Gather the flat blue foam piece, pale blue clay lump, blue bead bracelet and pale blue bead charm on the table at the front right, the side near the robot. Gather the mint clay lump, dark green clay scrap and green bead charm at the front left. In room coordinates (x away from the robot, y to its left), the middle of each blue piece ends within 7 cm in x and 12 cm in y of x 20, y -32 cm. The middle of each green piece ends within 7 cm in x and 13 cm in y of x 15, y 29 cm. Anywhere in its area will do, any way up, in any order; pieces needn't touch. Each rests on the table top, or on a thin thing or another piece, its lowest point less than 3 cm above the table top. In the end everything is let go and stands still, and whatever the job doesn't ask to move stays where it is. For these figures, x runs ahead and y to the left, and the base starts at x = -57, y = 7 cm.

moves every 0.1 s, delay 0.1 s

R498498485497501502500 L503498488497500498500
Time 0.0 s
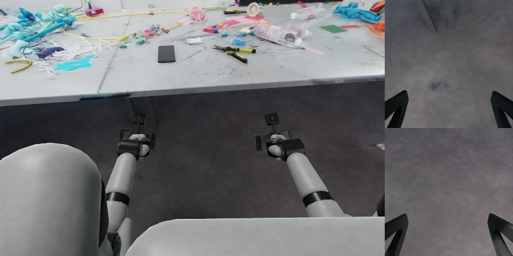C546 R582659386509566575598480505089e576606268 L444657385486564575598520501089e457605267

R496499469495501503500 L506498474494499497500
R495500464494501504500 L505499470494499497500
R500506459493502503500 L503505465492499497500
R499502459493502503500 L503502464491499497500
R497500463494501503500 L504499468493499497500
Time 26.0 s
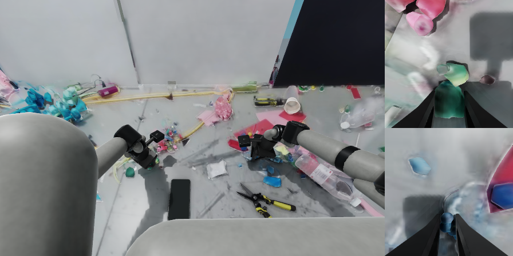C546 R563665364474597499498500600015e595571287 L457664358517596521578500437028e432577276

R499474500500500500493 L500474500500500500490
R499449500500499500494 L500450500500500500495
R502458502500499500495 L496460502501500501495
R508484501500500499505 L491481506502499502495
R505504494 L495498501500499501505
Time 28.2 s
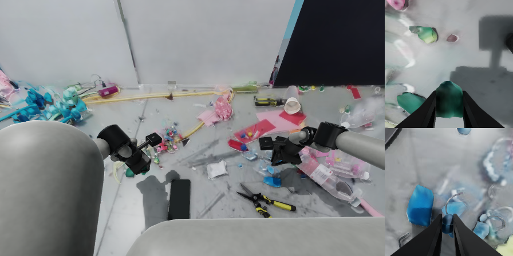C546 R578652348474597501506501600012e613558273 L456651344519597518568500427027e420568266

R527499473501503500500 L498500476500507500500
R526499473501503500500 L498500476500507499500
R526499473501503500500 L499498477501507499500
R525499474502503500500 L498499476500507500500
R525499473502503500500 L499499476500508500500
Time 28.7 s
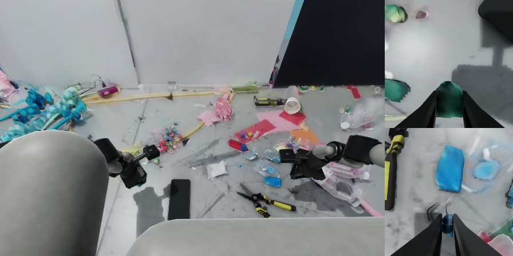C546 R591652335474597503512501599012e620549265 L455652332521596516559500419027e414561259

R525499472501503499500 L499499476500508500500
R525498473501503499500 L498498477501507500500
R524498475501503500500 L498498477501507500500
R524498475501503500500 L499499476500508500500
R525499474501503500500 L500499476500508500500
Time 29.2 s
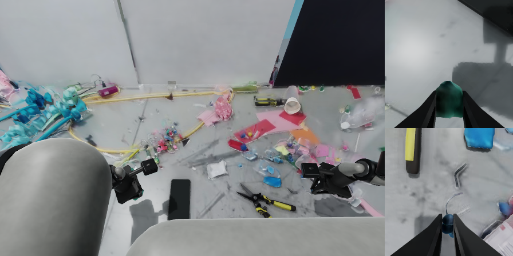C546 R604652321475597504518501598012e623538259 L455652320523597513549500413027e410552255

R526499473501503500500 L499498477501508500500
R528499473501504499500 L498498478501508500500
R528499473501504499500 L497499477501508500500
R527498474501504500500 L499499477501508500500
R528498474501504500500 L499498477501508500500
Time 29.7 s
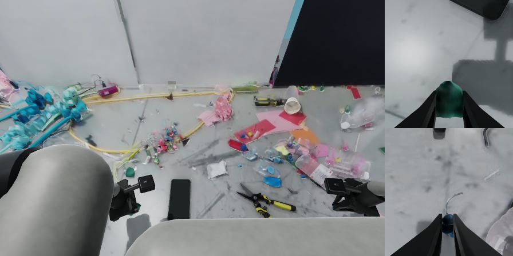C546 R616652307474596506524501597012e623531256 L454652307525596509538499407027e408543253

R528499474501504499500 L499498478501508500500
R527499474501503499500 L499498478501508500500
R525499474501503500500 L499499477501508500500
R526499474501504500500 L500500477501508500500
R526501474501504499500 L499504479500506500500
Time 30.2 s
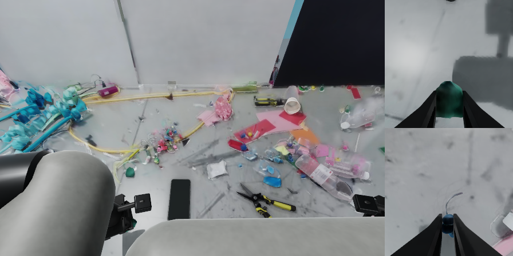C546 R629653294475596507530501595012e623528255 L453653295525597507526500404027e408536252

R525502475501504499500 L501508481500505499500
R522503478501503500500 L501509483501505499500
R515502485 L501506488501504500500
R508508493 L500508495
R502513498 L501509501
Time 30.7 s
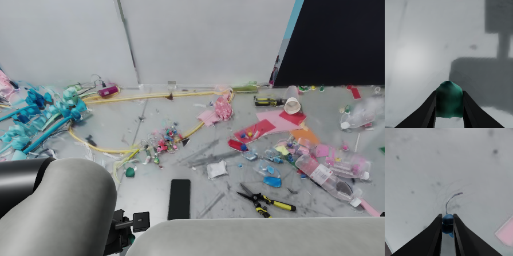C546 R640654283476597507534501594012e623529255 L453656287526597505520500402027e408536252

R503515498 L501510501
R498512501502500501500 L504508503
R500509502 L503506504
R501507503 L503505503e504504501
R501507503 L502504503e504503501
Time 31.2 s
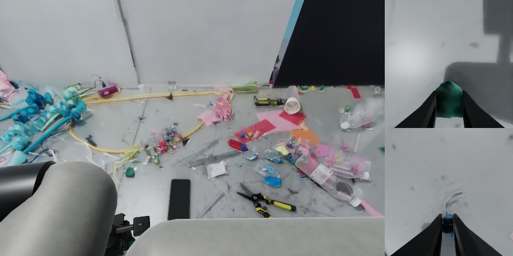C546 R642660280476597507536502593012e623535254 L453661285525597505520500402027e408539251

R500506502 L504502508
R500506502 L504498521505502498500
R500505503 L504500512503501498500
R500502503 L503501504
R498500503 L504499505
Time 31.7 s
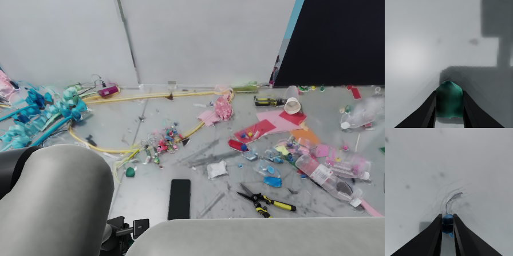C546 R643663279476597507536502593012e624538254 L452663285525597505520500402027e409541251

R499499504 L504498505
R499499504 L504498505
R498499505 L504498505
R499499505 L503498505
R499499504 L503498504
R499499502 L502498503
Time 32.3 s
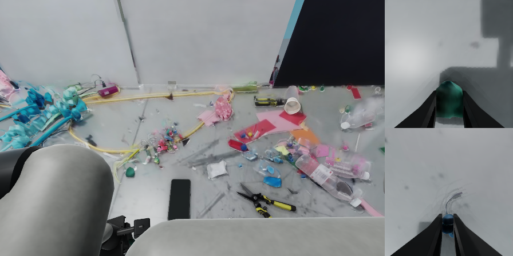C546 R643663280476597508535501594012e624539254 L453663286526596505520500402027e409541251

L501499502
hold
hold
hold
hold
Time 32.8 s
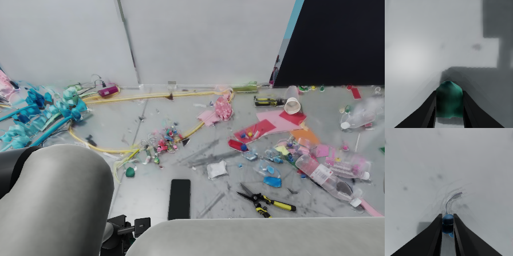C546 R643663280476597509535500594012e624539254 L453663286526596506520500402027e409542251

R500499500500500500528 L500499500500500500520
R500499500500500500528 L500499500500500500520
R496477505500502500520 L500480503500493500514
R492455509500504500500 L501462506500486500500
R488458520501505499500 L499465517500484502500
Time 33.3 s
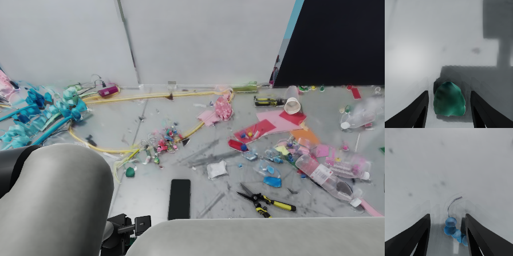C546 R639660281474596509536502593039e623536254 L455659287528596507525500403045e409540251

R490473527501504497500 L494482525500487503500
R479486527500504499500 L499490528500488501500
R478493517 L502493521501492500500
R482494516499502501500 L501497521500492501500
R481495520499503500500 L501500524499489501500
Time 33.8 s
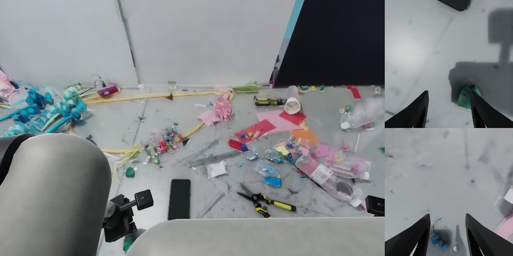C546 R632649292477597512541498591039e622523255 L455651297525596511543500410045e409536253

R472493527499503501500 L504499533501488500500
R481494520 L503498523501492500500
R480495519500502501500 L502500520500492500500e504508510
R477495520499504501500 L502500524499490501500e505511513
R469494528499504502500 L504498534501489501500
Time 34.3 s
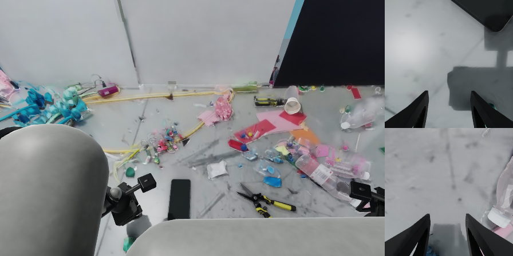C546 R624647301479597513546498589039e622522255 L456652308522596514557499418045e410542256

R479494522 L505495528502492500500
R481496519499502501500 L504499521500492500500
R479498522499503501500 L502502521498489501500
R472497530500503502500 L504500531500488500500
R478498521 L506498522501493499500
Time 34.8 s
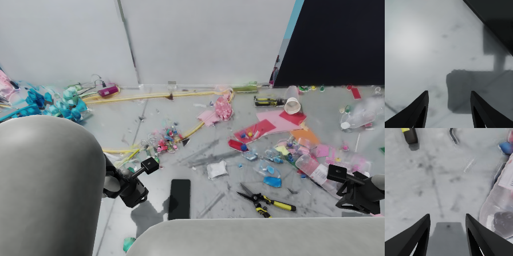C546 R614646314480597514550498586039e623526256 L458652322519596518570500428045e412550261

R482501520498502502500 L503500520500492500500
R482503525498503501500 L502501523499490501500
R478503533499503501500 L505499531500488500500
R483502521 L506498521500492500500
R487504521499502501500 L505499519499492500500
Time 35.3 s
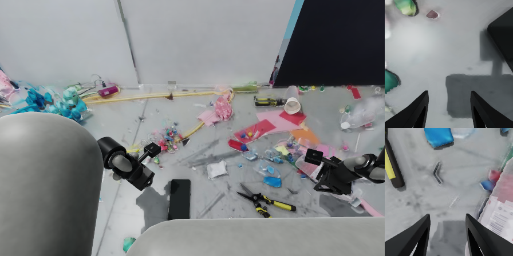C546 R603646327479597515554499584039e623536259 L459652334516596522580500440045e417559266

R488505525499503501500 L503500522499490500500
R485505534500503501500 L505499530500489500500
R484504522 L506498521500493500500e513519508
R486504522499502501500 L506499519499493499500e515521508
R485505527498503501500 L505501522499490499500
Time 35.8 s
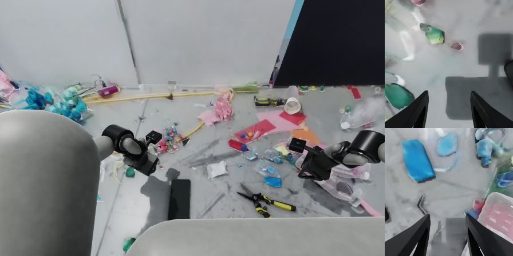C546 R597649339479596516556498583039e620548264 L460651347513596525588500453045e423567272

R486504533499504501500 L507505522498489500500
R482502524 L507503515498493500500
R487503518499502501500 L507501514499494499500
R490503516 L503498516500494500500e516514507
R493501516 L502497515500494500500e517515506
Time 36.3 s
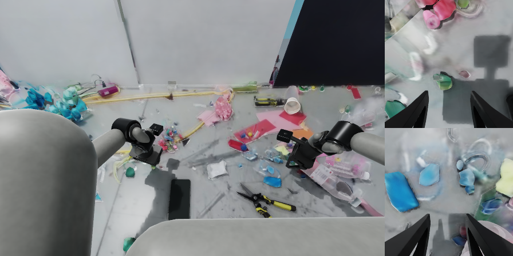C546 R592652351480597517560498580039e615558270 L461653356509596525594500466045e431574277

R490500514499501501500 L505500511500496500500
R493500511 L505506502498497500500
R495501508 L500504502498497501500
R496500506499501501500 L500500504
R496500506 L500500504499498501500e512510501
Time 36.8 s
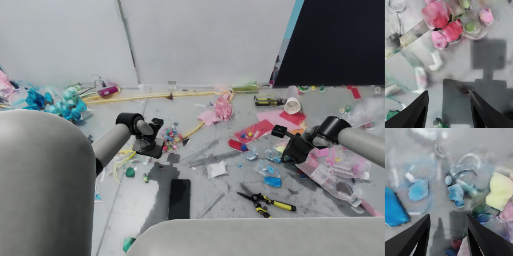C546 R590653357481597517561498579039e611562274 L463652362509596526596499473045e436579279

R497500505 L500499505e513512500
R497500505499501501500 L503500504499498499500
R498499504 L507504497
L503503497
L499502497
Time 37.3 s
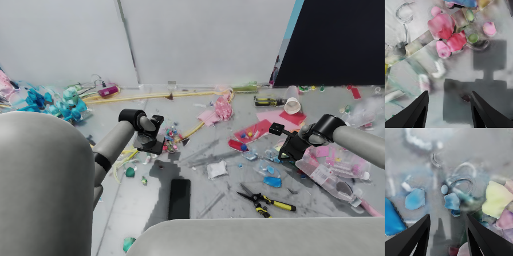C546 R588653360480596518562498578039e610563276 L463651365507596527597500475045e440581281

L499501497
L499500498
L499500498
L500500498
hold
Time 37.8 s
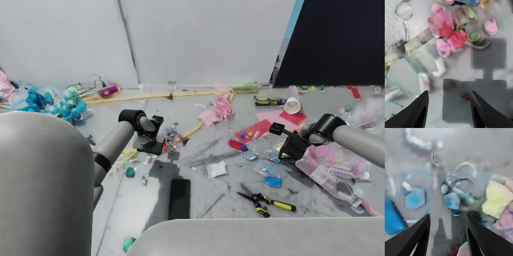C546 R588653360480596517562499578039e609563276 L463652365507596526597500475045e440582280

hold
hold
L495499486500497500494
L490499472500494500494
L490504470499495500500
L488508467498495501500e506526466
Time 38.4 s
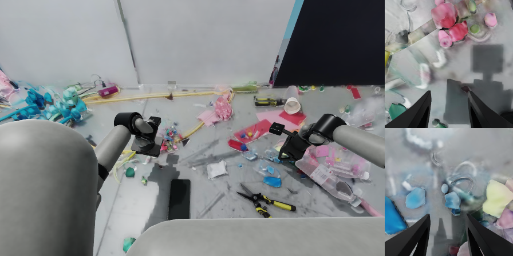C546 R588653360480596517562499578039e609563276 L461650360506596528598500480039e440586275

L488503469499494500500e513529465
L492502472500494499500
L502506480
L499503485499498500500
L494498488500497500500e512511485
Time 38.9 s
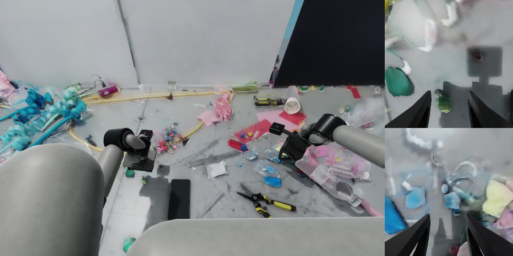C546 R588653360480596517562499578039e609563276 L457653347504597526599499487039e443595261

L495497489501497500500
L500503487
L500502489499499500500
L497499492500498500500e509506491
L497498493e511507490
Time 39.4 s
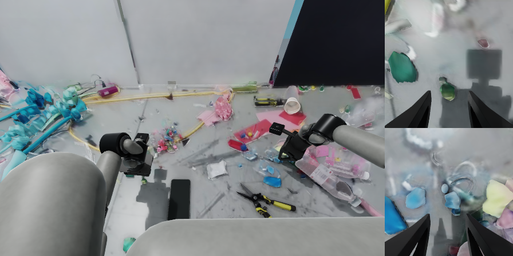C546 R588653360480596517562499578039e609563276 L454652343502596526600500491039e446599256

L500501491
L500501491500499499500
L498500495
L499499498
hold
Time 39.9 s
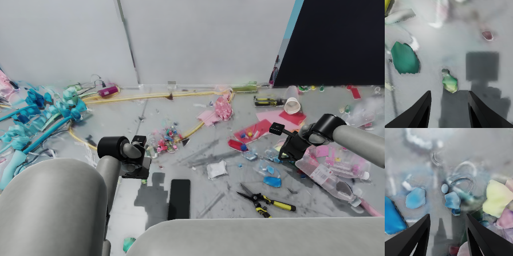C546 R588653360480596517562499578039e609564277 L453652340502596527600500493039e449601253

hold
R500508503 L499509500500496500500
R500516504 L499516501500493500500
R497518505 L498519500499492500500
R494513504 L498513500500494500500
R495511502 L498509502
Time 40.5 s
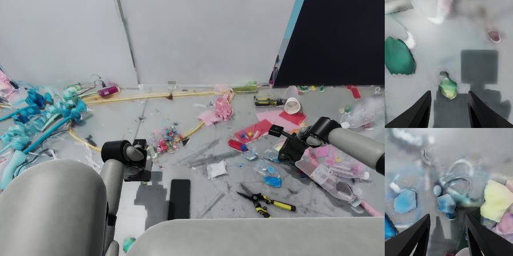C546 R590658362481597517563499578039e607566278 L454658340501597526600499500039e453603253

R498509501 L499509501e508502499
R498509499 L499509500e508502499
R497508499 L503508500
R497508500 L502508500
R498508500 L501508500
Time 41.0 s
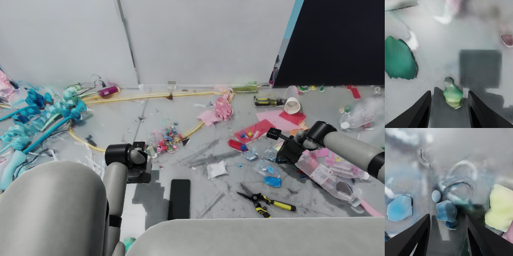C546 R589662362481597517563499578039e604569279 L452662340499596526600500503039e456604253

R498507499 L501507500
R497504499 L501504500
R498502500 L500502500
hold
hold
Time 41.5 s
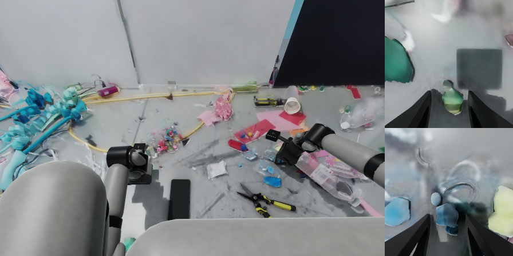C546 R589664362480597517563499578039e603570279 L452664340500596526600500503039e456604253

R498500500
R498500500
hold
hold
hold
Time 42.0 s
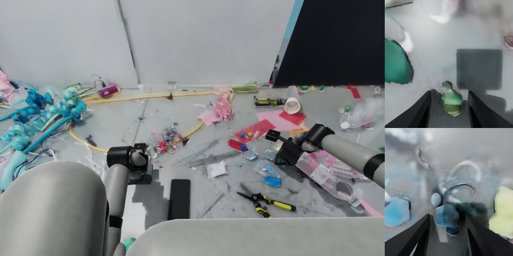C546 R589665362480597517562499578039e603570279 L453664340500596527600500502039e456604253

hold
R500499500500500500495 L500500500500501500495
R500499500500500500495 L500499500500501500495
R500499500500500500490 L499499499500500500490
R500499500500500500490 L499498500500500500490
R500499500500500500490 L500499500500500500490
R500499501500500500490 L500499500500500500490
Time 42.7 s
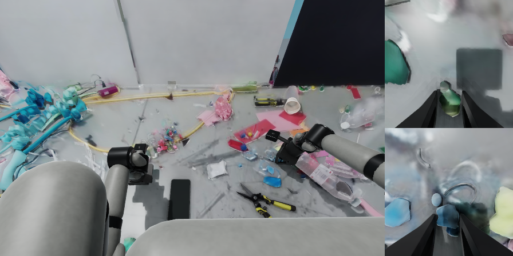C546 R589665362480597517562499578025e603570279 L453664340500596527600499502024e456604252

R499499500500500500490 L499498501500500500490
R500499500500501500490 L500498500500500500491e506501500
R500474500500500500490 L500473501500500500491e506501502
R501449500500500499495 L501450499500499500495
R502458503501500499495 L502461503501500499495
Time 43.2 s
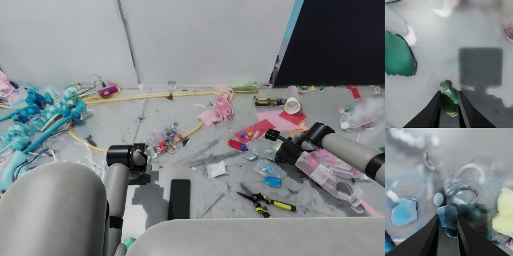C546 R587660361479596516562500578019e605569279 L453659339500597525600499502018e456604252

R507482503500500499495 L497482504501501501495
R504503495498501500505 L495496500500500502505
R498505493
R497501497
R498500498
